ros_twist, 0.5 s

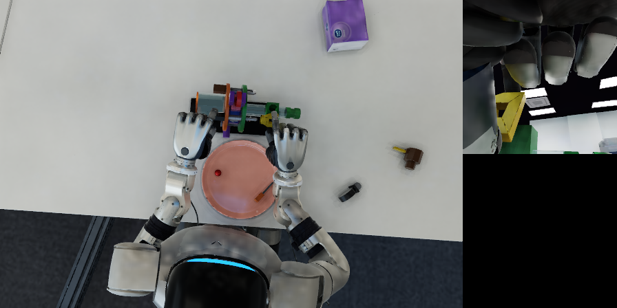R 311 -79 114, 80 35 -49, -53 5 -84, 36, tips -14 -73 126, -14 -122 125, -1 -82 78, 13 -84 74, 29 -88 66. L 301 48 129, 64 -58 -50, 66 8 75, 18, tips 22 76 131, 19 106 131, 20 80 83, 32 82 74, 44 86 63. Camera 132 -11 899, 12 2 -99, 13 -99 0

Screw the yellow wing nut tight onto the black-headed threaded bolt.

right_twist: {linear: {x: 0.000, y: 0.003, z: 0.005}, angular: {x: -0.02, y: -0.01, z: 0.00}}
right_gripper: {position: 0.000}
right_thumb: {thumb_x: 0.000, thumb_y: 0.000, thumb_z: 0.000}
right_index: {index_x: 0.000, index_y: 0.000, index_z: 0.000}
right_middle: {middle_x: 0.000, middle_y: 0.000, middle_z: 0.000}
right_ring: {ring_x: 0.000, ring_y: 0.000, ring_z: 0.000}
right_little: {little_x: 0.000, little_y: 0.000, little_z: 0.000}
left_twist: {linear: {x: 0.000, y: 0.000, z: 0.000}, angular: {x: 0.00, y: 0.00, z: 0.00}}
left_gripper: {position: 0.000}
left_thumb: {thumb_x: 0.000, thumb_y: 0.000, thumb_z: 0.000}
left_index: {index_x: 0.000, index_y: 0.000, index_z: 0.000}
left_middle: {middle_x: 0.000, middle_y: 0.000, middle_z: 0.000}
left_ring: {ring_x: 0.000, ring_y: 0.000, ring_z: 0.000}
left_little: {little_x: 0.000, little_y: 0.000, little_z: 0.000}
